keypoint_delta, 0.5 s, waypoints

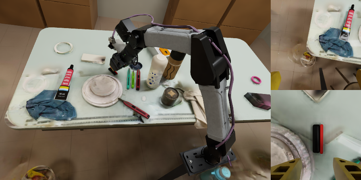R -8 546 545, -37 90 22, 71 12 69, 40. L -337 286 243, -16 86 48, 95 1 30, 94. Camera 609, 11 79 60, 99 -13 0

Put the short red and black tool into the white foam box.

R504499503496500493501503499 L500500500
